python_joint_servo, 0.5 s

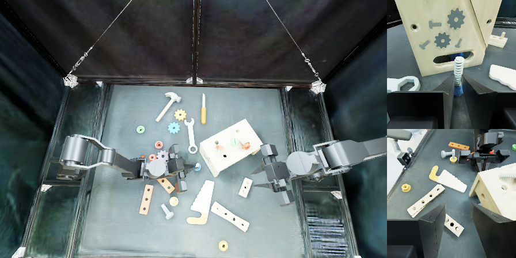R joints 34 47 43 -41 0 0, -53 -210 185, -15 69 -70, 98 21 0, 33. L joints -20 121 39 62 -14 -5, 20 -12 31, 20 -92 -32, -98 -21 0, 8. Camera -158 2 889, 37 -1 -93, 0 -100 1
right.servo_j([0.597, 0.817, 0.756, -0.721, -0.001, 0.001])
right.gripper.move(0.033)
left.servo_j([-0.345, 2.112, 0.688, 1.082, -0.249, -0.081])
left.gripper.move(0.008)

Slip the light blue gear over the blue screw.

right.gripper.move(0.034)
left.servo_j([-0.346, 2.109, 0.684, 1.079, -0.250, -0.082])
left.gripper.move(0.030)
